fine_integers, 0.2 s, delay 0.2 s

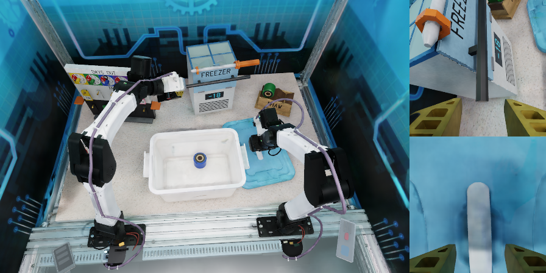R 321 -256 54, 37 5 -93, 15 -99 0, 37. L 476 61 256, 47 -73 -51, -81 -13 -57, 35. Camera -183 2 945, 53 -3 -85, -5 -100 0
32122,-25635,5383,-30526,-2239,-5873,3738,47615,6119,25588,17077,-19744,14790,3492

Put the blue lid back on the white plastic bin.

32244,-25617,4691,-30489,-2262,-5948,3672,47598,6095,25615,17051,-19743,14804,3564
